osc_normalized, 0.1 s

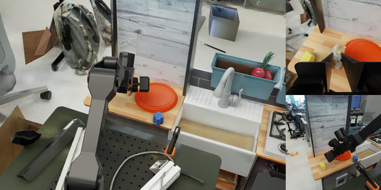R 584 174 72, 62 25 -75, 38 -92 0, 18. Camera -311 -283 982, 66 29 -69, 40 -92 1

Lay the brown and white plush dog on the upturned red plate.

[0.046, -0.047, -0.008, 0.001, 0.002, -0.043, 0.69]
